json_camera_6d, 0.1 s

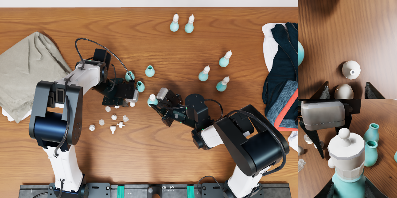R 17 11 886, -80 -34 49, 51 -81 29, 26. L -83 7 939, 51 39 77, -19 92 -34, 38. Camera 908, 1 -33 -94
{"right": {"position": [0.017, 0.011, 0.886], "rotation": [-0.300, -0.486, -0.821, 0.515, -0.807, 0.290], "gripper": 0.026}, "left": {"position": [-0.083, 0.007, 0.939], "rotation": [0.840, -0.031, -0.542, -0.186, 0.921, -0.341], "gripper": 0.038}}

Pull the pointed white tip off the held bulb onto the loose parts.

{"right": {"position": [0.017, 0.011, 0.886], "rotation": [-0.301, -0.487, -0.820, 0.515, -0.807, 0.290], "gripper": 0.016}, "left": {"position": [-0.085, -0.009, 0.904], "rotation": [0.800, -0.049, -0.598, -0.186, 0.928, -0.324], "gripper": 0.039}}
